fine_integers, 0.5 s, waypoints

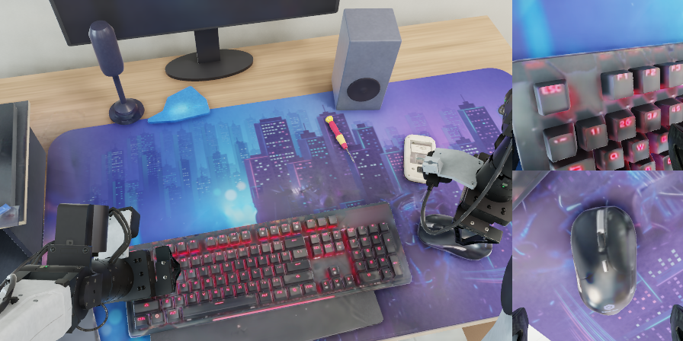R 282 -395 95, 1 4 -100, 78 -63 -1, 91. L 307 119 39, 38 -34 -86, -14 -94 31, 98. Camera -15 4 751, 56 -11 -82, -19 -98 0
28217,-39486,9509,-28039,-13453,-476,9112,30704,11904,3887,27421,-1040,5843,9820

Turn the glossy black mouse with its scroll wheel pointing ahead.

28451,-40781,8605,-27807,-14430,77,9018,30704,11906,3887,27435,-1036,5849,9820
